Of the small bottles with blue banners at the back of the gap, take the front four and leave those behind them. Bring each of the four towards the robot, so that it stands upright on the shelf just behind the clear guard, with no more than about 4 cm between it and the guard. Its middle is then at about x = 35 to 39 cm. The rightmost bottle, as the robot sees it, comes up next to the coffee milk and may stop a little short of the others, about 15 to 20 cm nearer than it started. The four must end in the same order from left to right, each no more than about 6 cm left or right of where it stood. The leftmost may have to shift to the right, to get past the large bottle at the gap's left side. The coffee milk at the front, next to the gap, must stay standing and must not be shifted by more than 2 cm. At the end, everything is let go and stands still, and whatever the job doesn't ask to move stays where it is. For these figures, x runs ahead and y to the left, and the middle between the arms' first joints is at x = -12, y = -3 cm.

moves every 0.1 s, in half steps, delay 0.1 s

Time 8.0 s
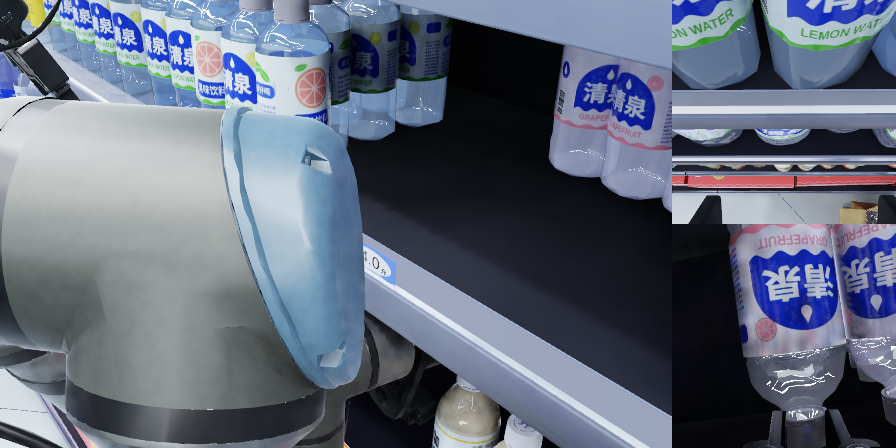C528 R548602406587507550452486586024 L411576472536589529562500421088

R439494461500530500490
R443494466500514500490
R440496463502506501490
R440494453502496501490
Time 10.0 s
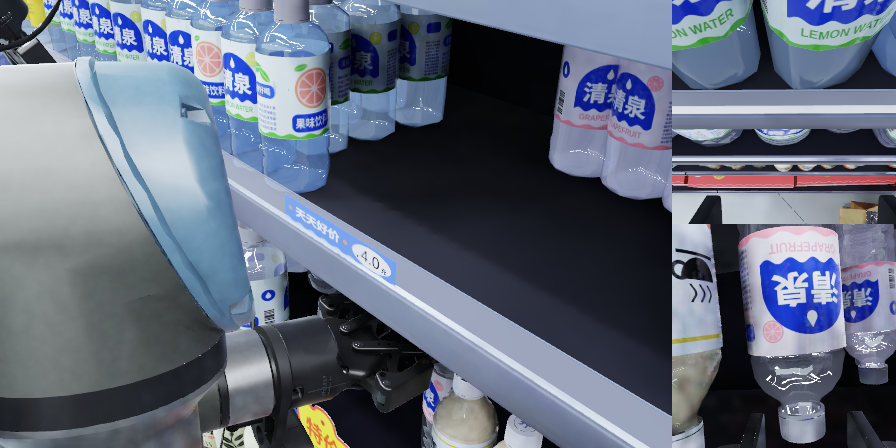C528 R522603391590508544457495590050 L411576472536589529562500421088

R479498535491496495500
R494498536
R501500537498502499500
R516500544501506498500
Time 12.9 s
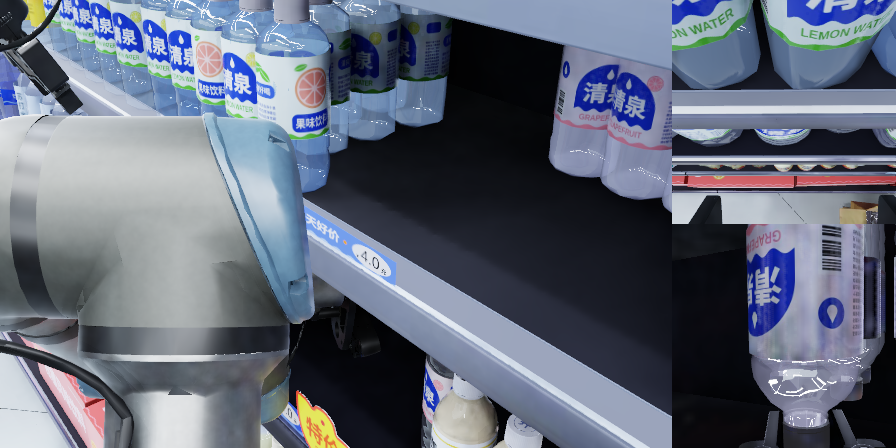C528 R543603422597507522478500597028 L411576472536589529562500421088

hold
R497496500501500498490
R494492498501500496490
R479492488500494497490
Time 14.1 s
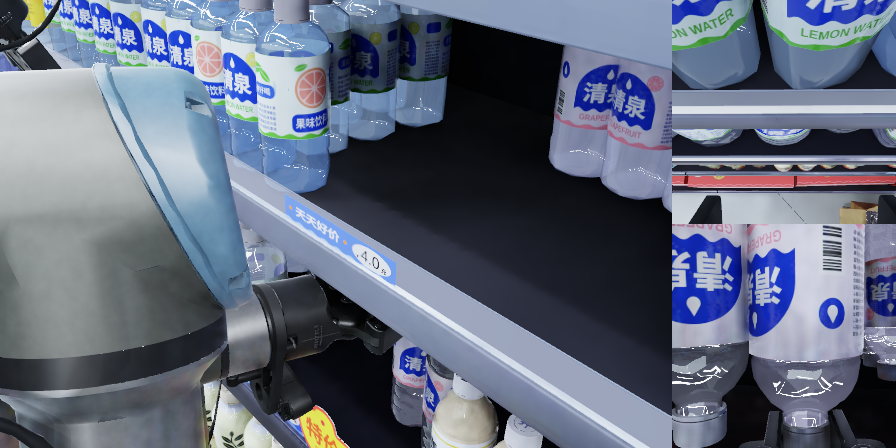C528 R519601404588507547453500588028 L411576472536589529562500421088

R455494435500486500490
R477500440500490500490
R487504437500490500490
R496506448500494500490
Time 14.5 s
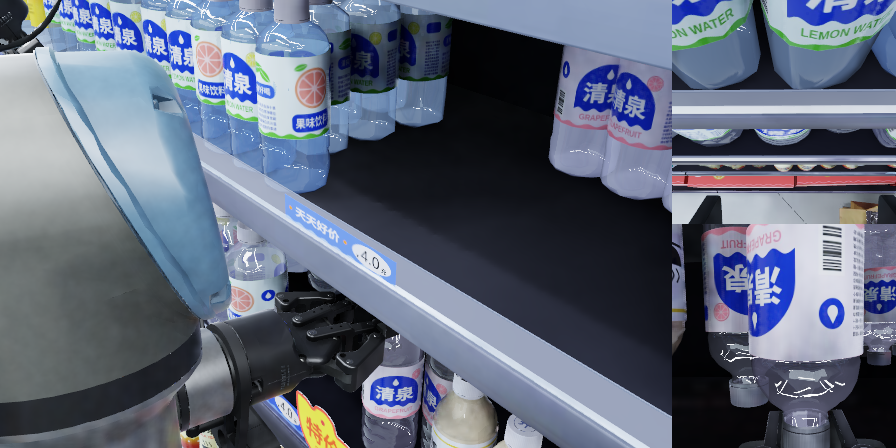C528 R511600392584507554446500584028 L411576472536589529562500421088

R499508460
R500510482
R501514493
R499510502
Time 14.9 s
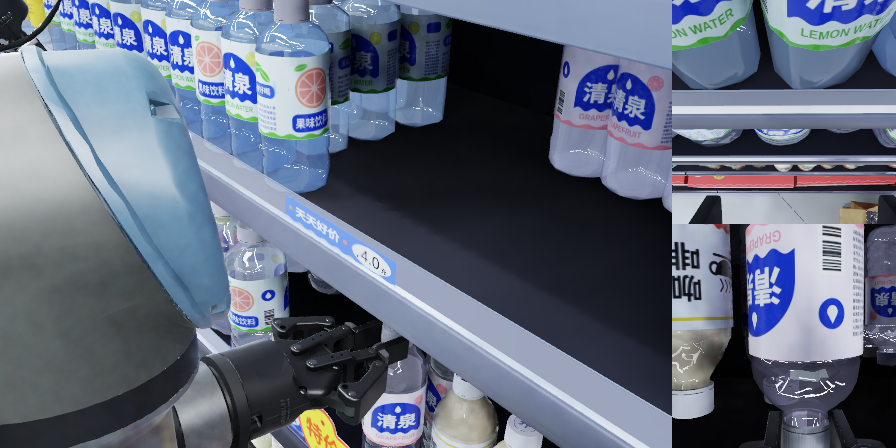C528 R511602385583507556444500583028 L411576472536589529562500421088

R499506502
hold
hold
R500500500500498500518
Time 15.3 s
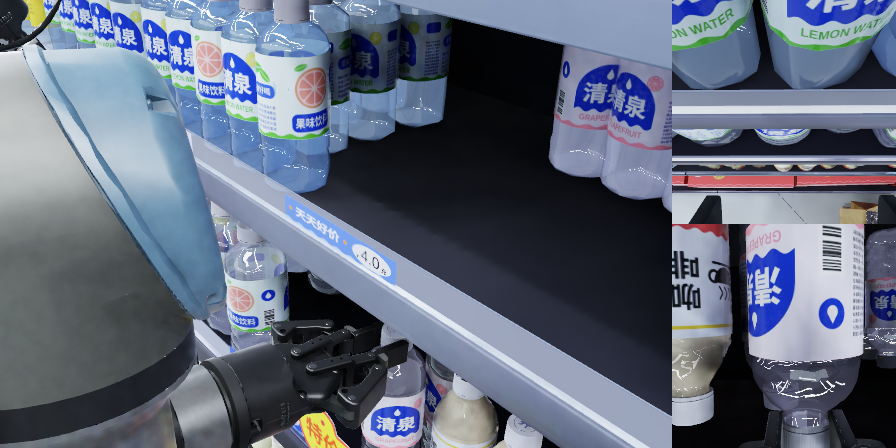C528 R511603385583507556444500583028 L411576472536589529562500421088

R500500500500498500518
R486500501499494502524
R475498503499492502518
R459498505500488503510
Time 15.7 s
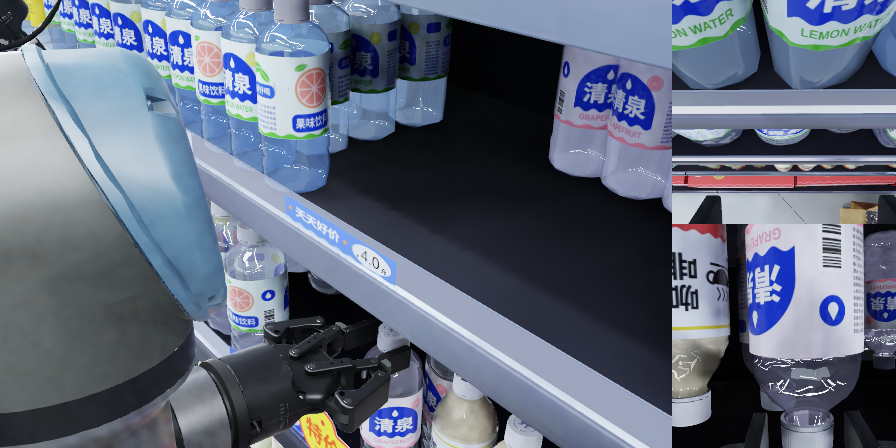C528 R510603386581508558442500582049 L411576472536589529562500421088

R457498509500486503500
R459498515499488502500
R466498519500490500500
R476500527500494500494
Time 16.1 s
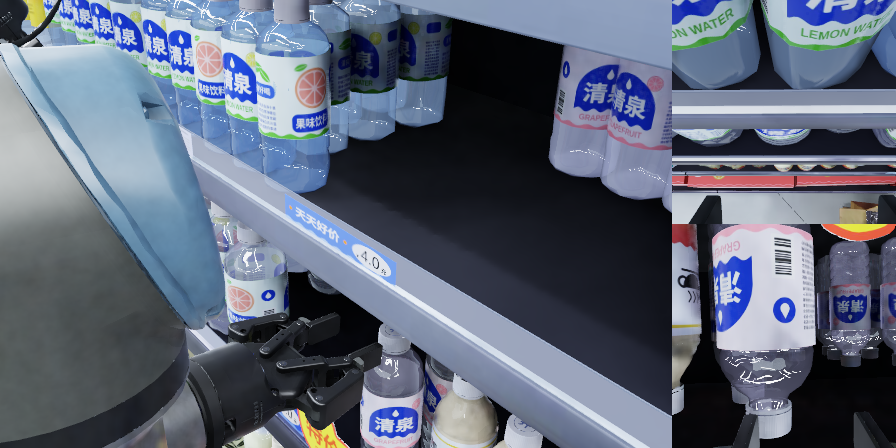C528 R502602388577509564436500577056 L411576472536589529562500421088

R482500529500496500494
R492500538500498500492
R501500542
R521500559501502498500
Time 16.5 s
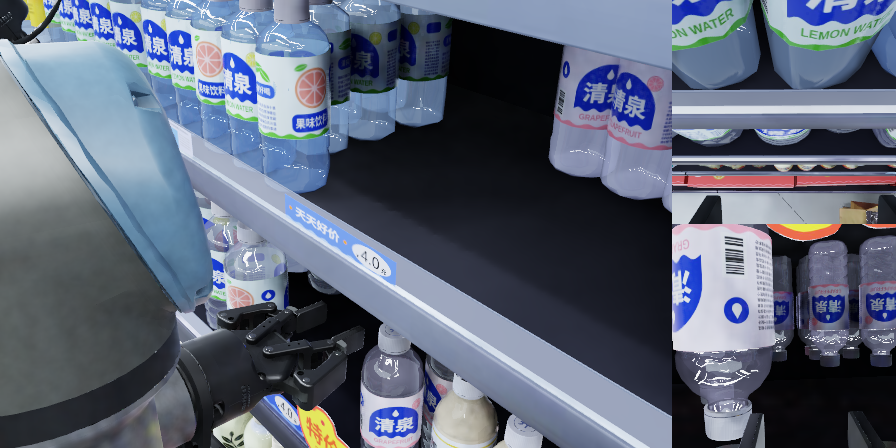C528 R499602393575509565434500575049 L411576472536589529562500421088

R534500572501504498500
R554500588501508498500
R565500594501508498500
R577502602498510499500
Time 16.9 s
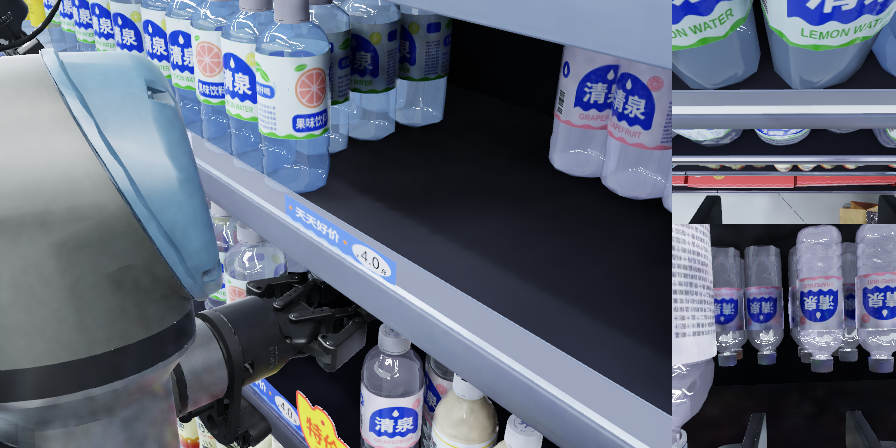C528 R506602407577507563437500578048 L411576472536589529562500421088

R581502603498510499500
R582502598500510500500
R583502594500510500500
R566502574500508500500
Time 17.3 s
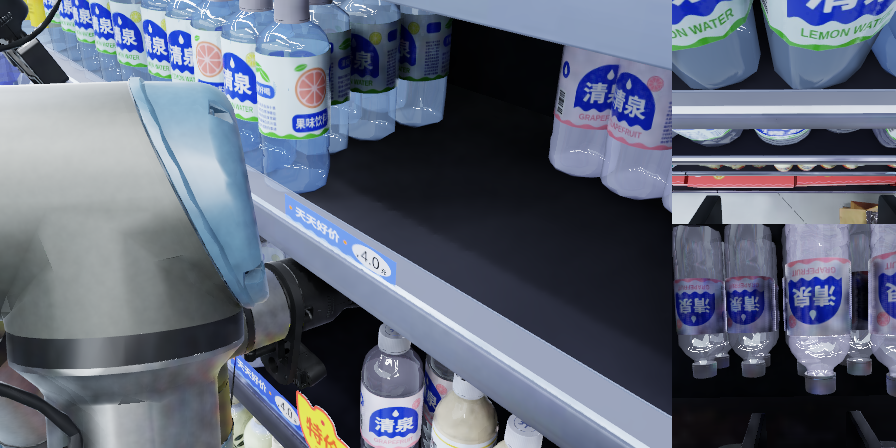C528 R521602426581507558442500582048 L411576472536589529562500421088

R550502556500506500500
R524502527
R511502512
hold
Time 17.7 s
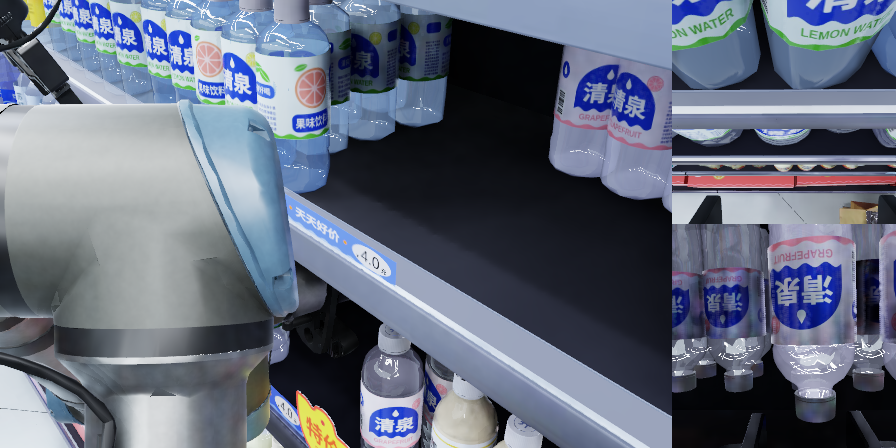C528 R529602435583507555445500584048 L411576472536589529562500421088

hold
R511500512
R521500522498502499500
R532500534498504499500
R535502536500506500500
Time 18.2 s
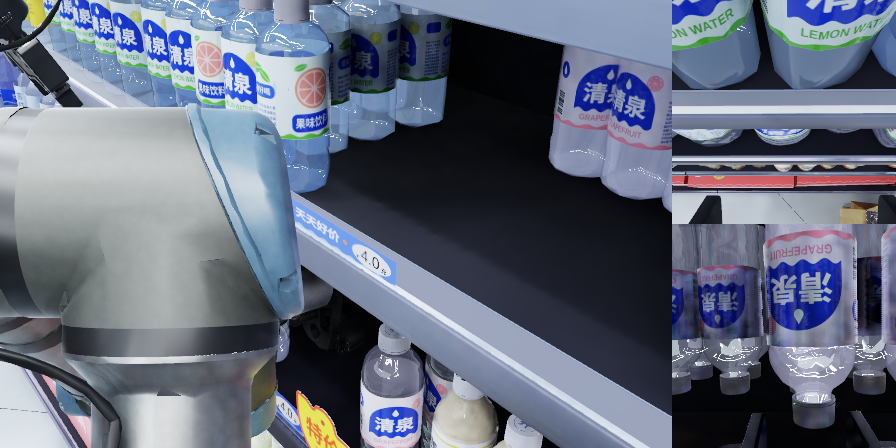C528 R531602437584507554446500584048 L411576472536589529562500421088

R532502531
R522502523
R511500512500502500460
R505500504500502500460
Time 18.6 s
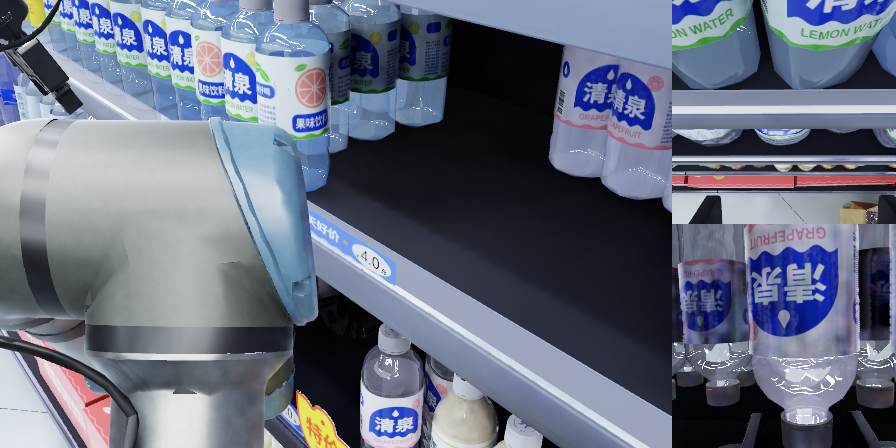C528 R536603443585507552447500585047 L411576472536589529562500421088

R501500498500500500460
R499500502500498500468
R499500502499500502471
R500500500497500500471
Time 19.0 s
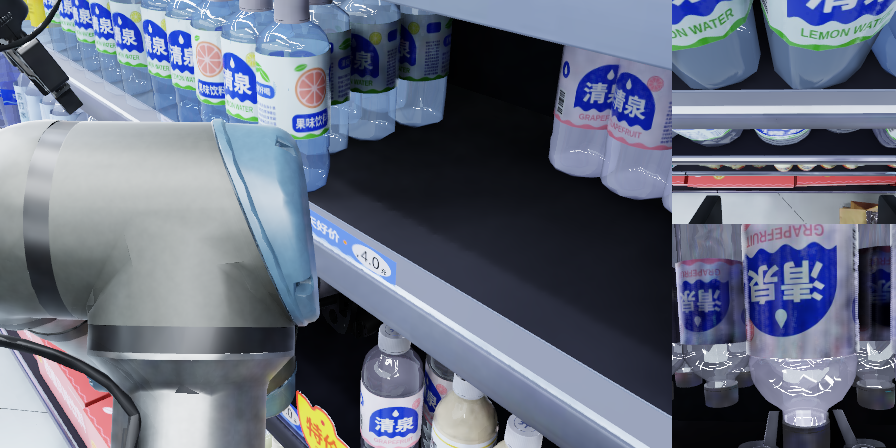C528 R537603443585507552448500585029 L411576472536589529562500421088

R500500500500500500471
hold
hold
hold
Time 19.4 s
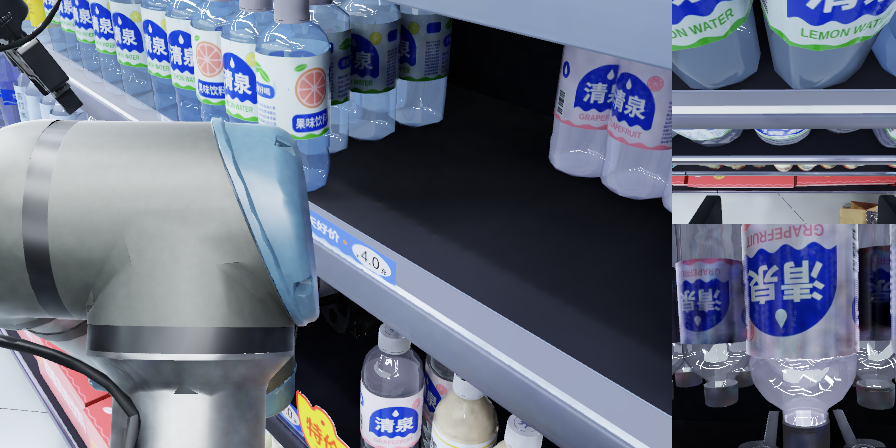C528 R537603443585507552448500585029 L411576472536589529562500421088

R498496499
R495492496500500497490
R479490478
R465490461503498497490
R441494431503494500490
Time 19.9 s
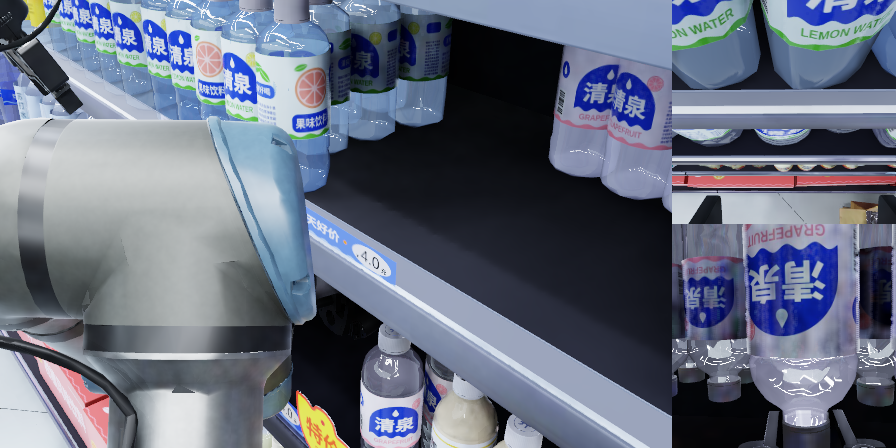C528 R535602441585507552448501585029 L411576472536589529562500421088

R426494414502492501490
R413492398500492503490
R412492397500492503490
R413490392502492501490
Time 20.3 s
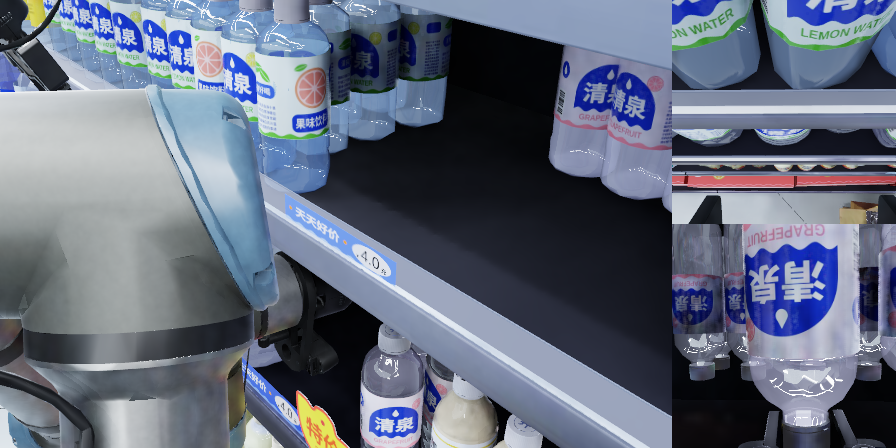C528 R521602425583507556444501583029 L411576472536589529562500421088

R415488392503492500490
R425490399503494500490
R431494410502494501490
R454500436
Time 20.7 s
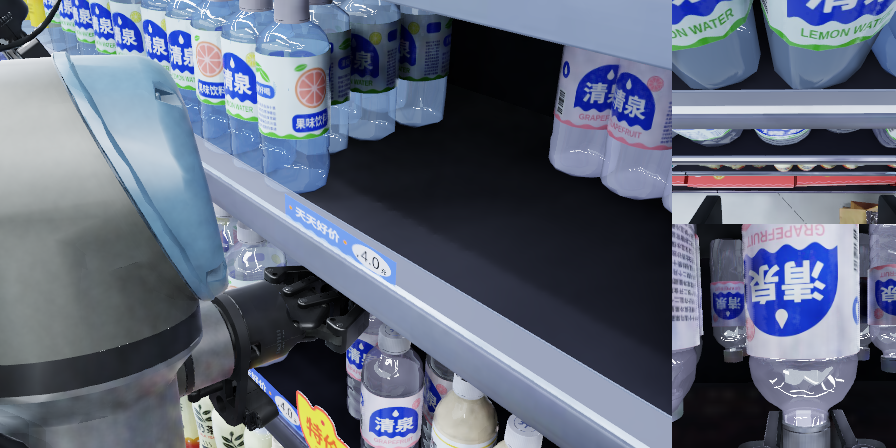C528 R506601406580507559440501580029 L411576472536589529562500421088

R469504456
R488510480
R493512489
R501508498
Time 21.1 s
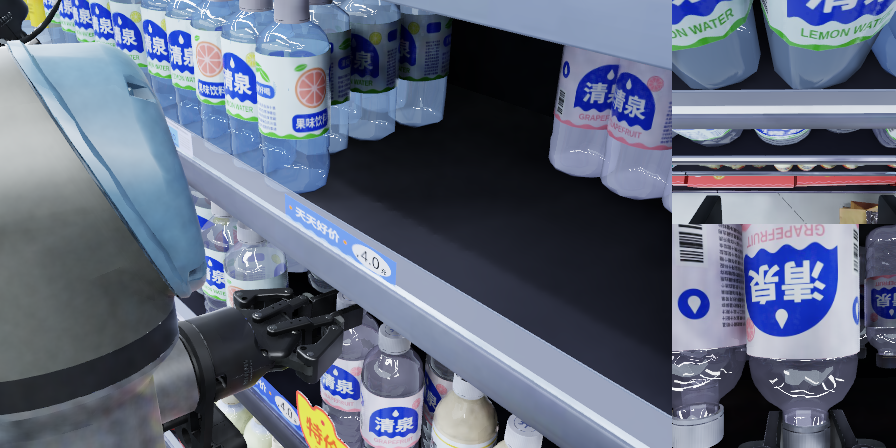C528 R501602398579508560439500580029 L411576472536589529562500421088

hold
hold
hold
hold
R500498500500498500518
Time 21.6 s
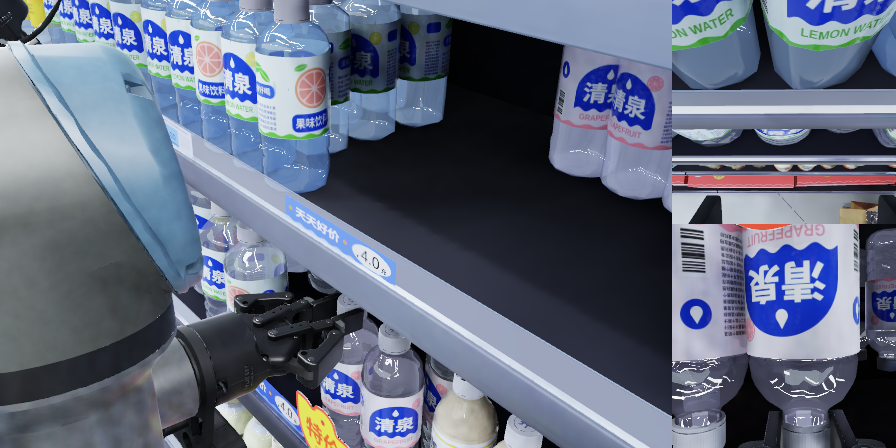C528 R501603398579508560439500579029 L411576472536589529562500421088

R498498499500498500518
R487498500500494500524
R473498501500492500518
R461498507500488500510
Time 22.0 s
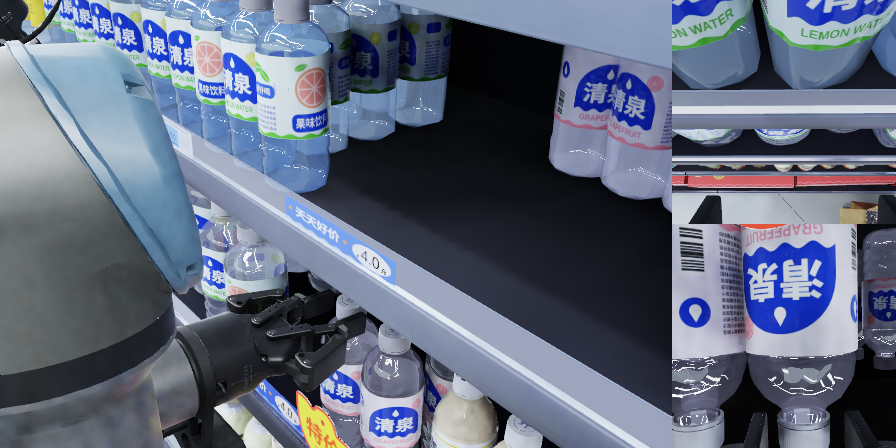C528 R500602398578508562438500578049 L411576472536589529562500421088

R456498510499488502500
R459498515499490502500
R465498521499492502500
R476500527500496500494
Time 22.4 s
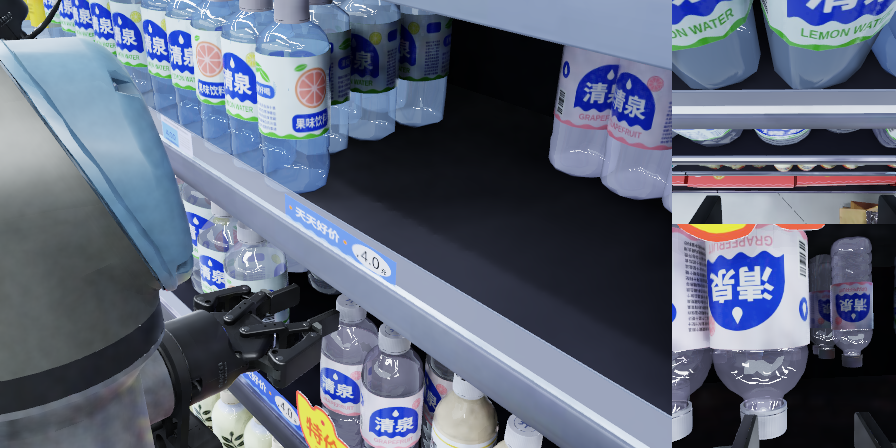C528 R492602400574508567433500574056 L411576472536589529562500421088

R482502532500496500494
R493502541501498498491
R502500548
R520500571501502498495
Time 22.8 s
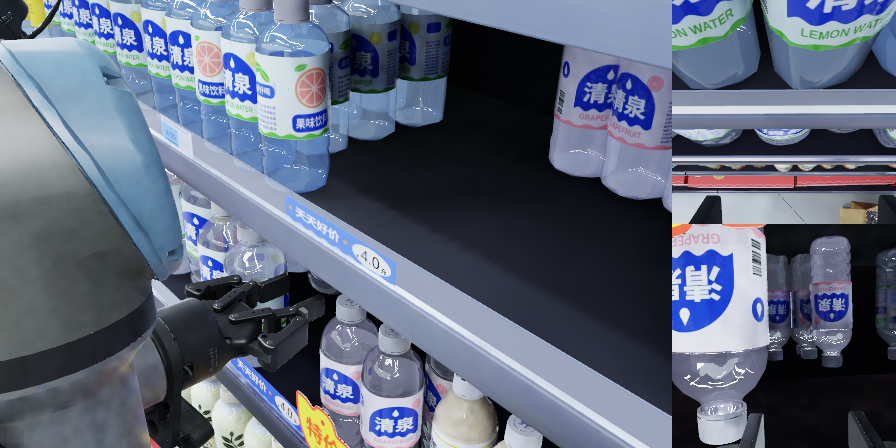C528 R490602407572508569431500573049 L411576472536589529562500421088

R534500588
R555502600497502497500
R566502603494500495500
R574502596490498490500
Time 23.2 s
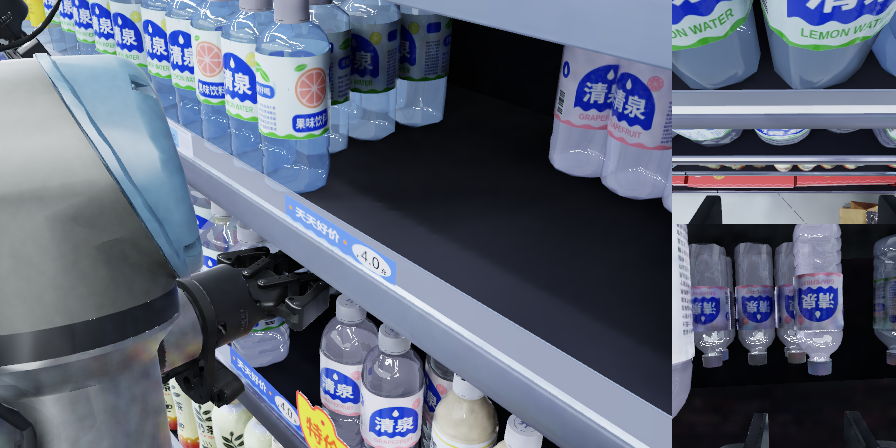C528 R497602422573507568432501573045 L411576472536589529562500421088

R573502588487496487500
R577500576488496490512
R579500570491496492512
R571498553497496495520
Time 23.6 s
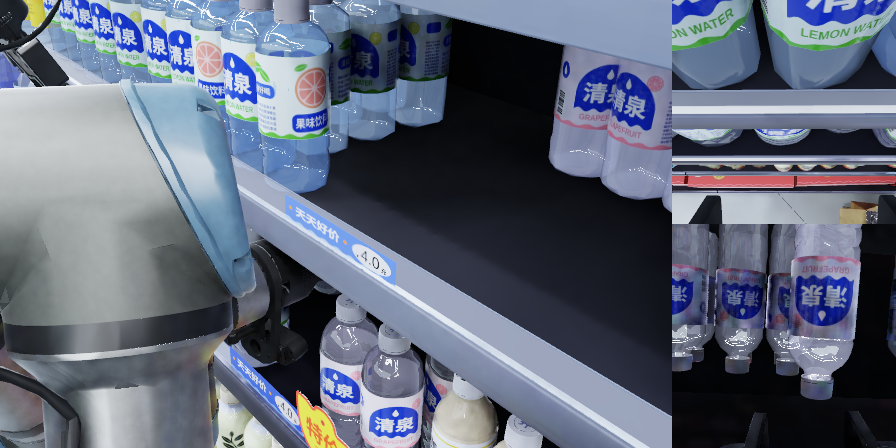C528 R511602438572507569431510572051 L411576472536589529562500421088

R558500540498496496509
R530500520498496499509
R514502509
hold
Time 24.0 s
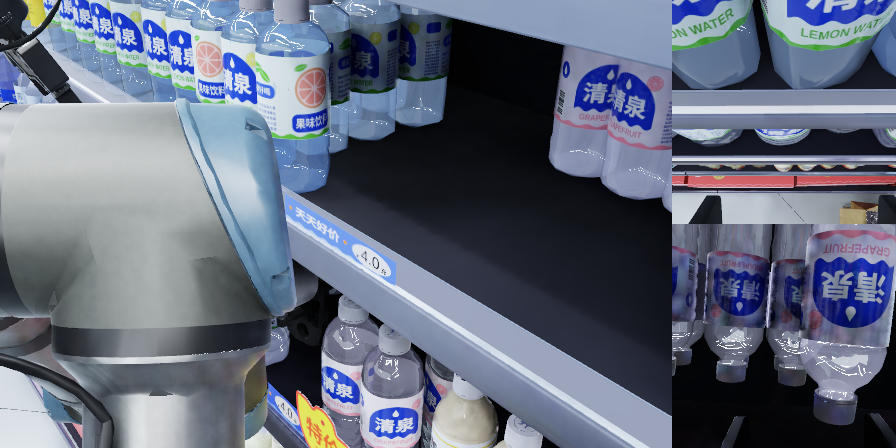C528 R520602445571507570430512570066 L411576472536589529562500421088

hold
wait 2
R514498511500500497507
R527498524497500495507
R532498539497500495510
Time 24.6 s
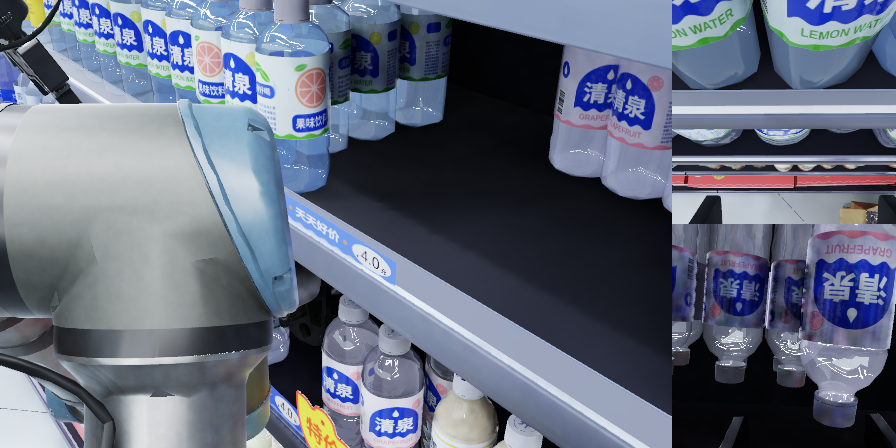C528 R521601446571506570430513570070 L411576472536589529562500421088

R529502544
R519504549500496500500
R513508550499494502500
R502508545499492502500
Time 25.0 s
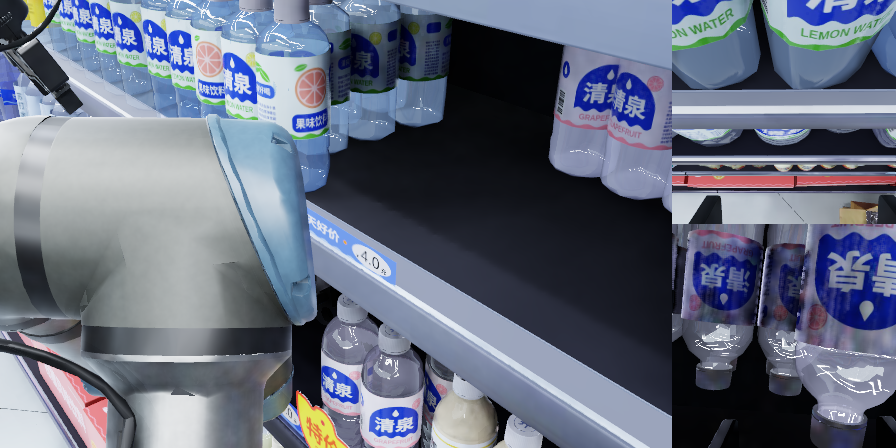C528 R526601454570506571429515569077 L411576472536589529562500421088

R498508540500492503500
R497506523500494503460
R500504510499498502460
R500504500500500500460
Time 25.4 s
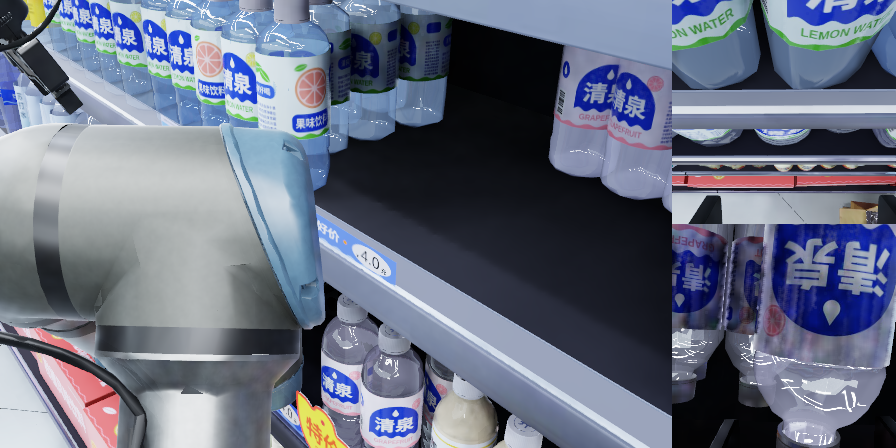C528 R526602460567507574426514566068 L411576472536589529562500421088

R500500500500500500460
R499500502500500500460
R499502502498500499465
R500502500500500500468
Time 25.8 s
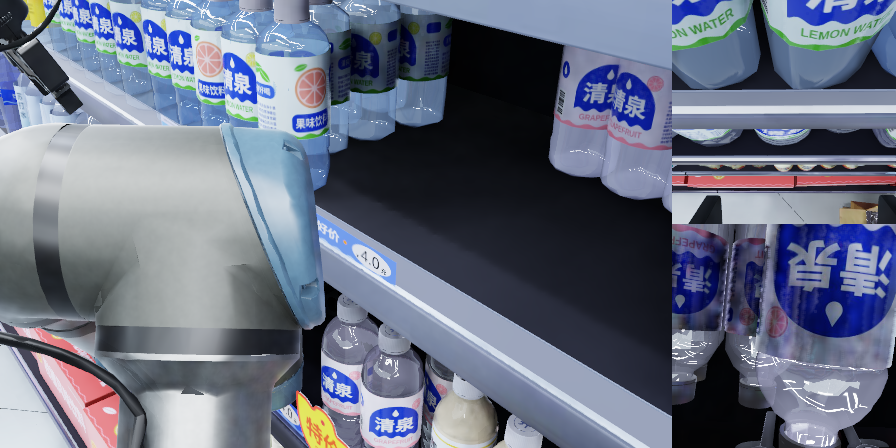C528 R526602460567507574426514566031 L411576472536589529562500421088

R499502502500500500468
R499502502500500500468
hold
hold
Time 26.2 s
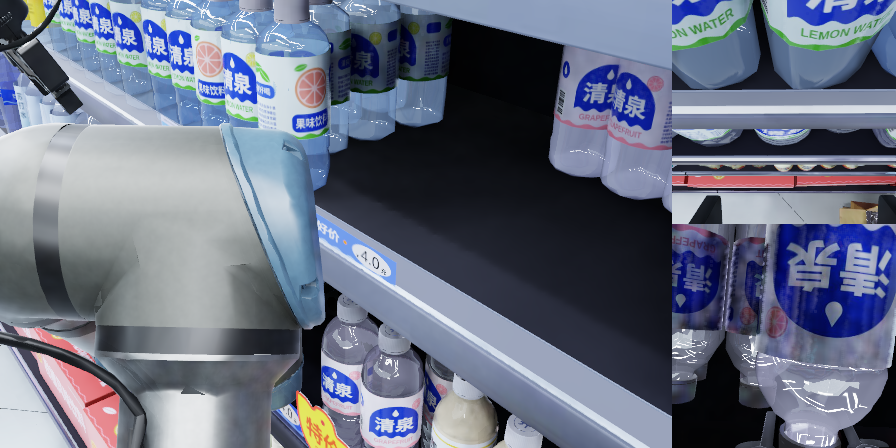C528 R526602460567507574426515566031 L411576472536589529562500421088

hold
R497498497503500500490
R495494496
R501492477503504497490
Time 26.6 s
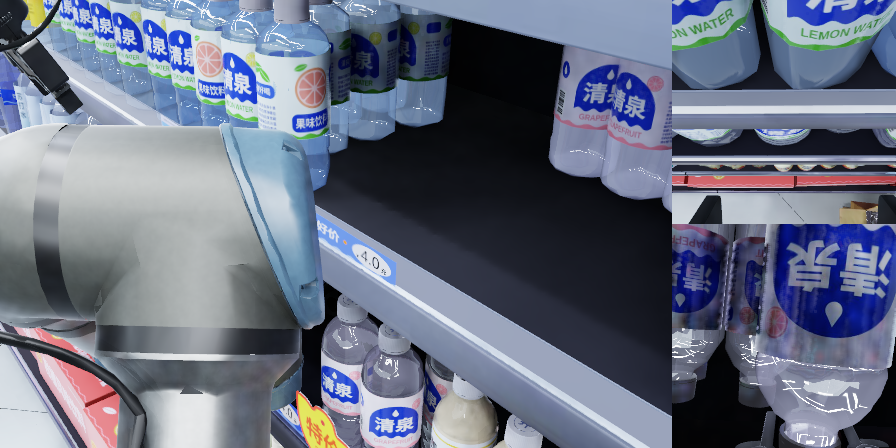C528 R526602460567507574426514566031 L411576472536589529562500421088

R508490462501510498490
R504490451501510498490
R496492455501508498490
R480494458501502498490
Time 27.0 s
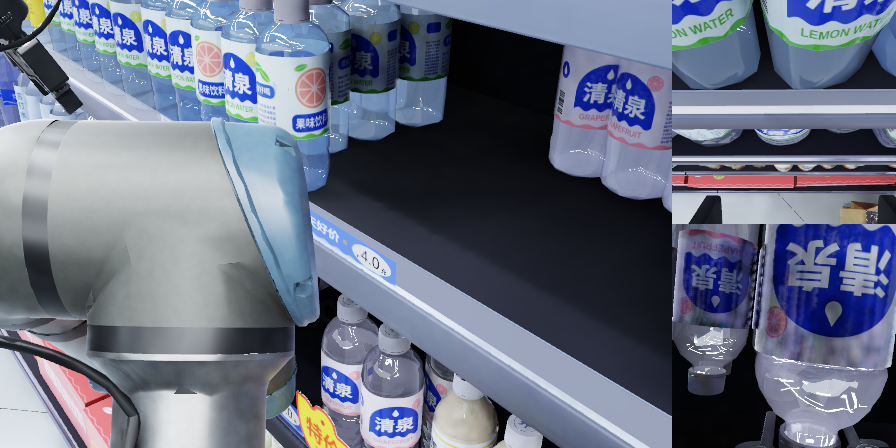C528 R526602454571506571429515569031 L411576472536589529562500421088

R472494462500498500490
R454494465
R443494466502498501490
R432494460
